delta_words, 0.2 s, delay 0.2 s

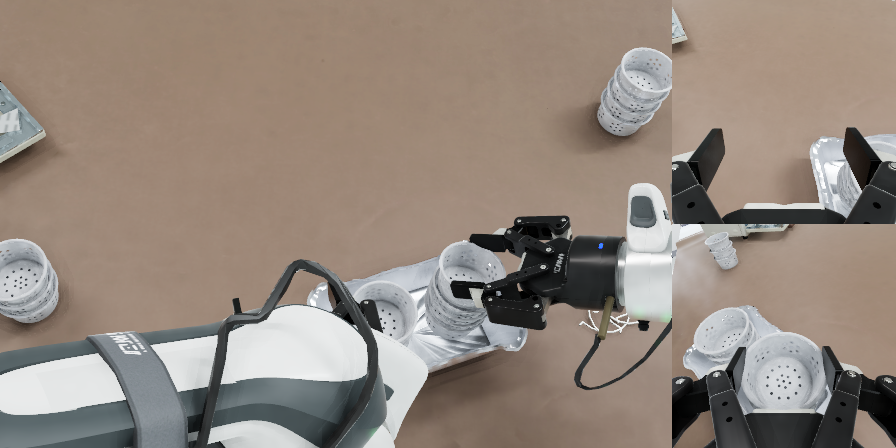R 193 754 366, -83 49 27, 41 21 89, 70. L -3 690 296, -19 55 82, 98 1 22, 88. Camera 867, 6 88 48, 100 -7 0

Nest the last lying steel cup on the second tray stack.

R left 6 down 13 near 11 tipaway 12 ccw 7 tipright 5 close 40 L right 0 tipaway 0 close 1
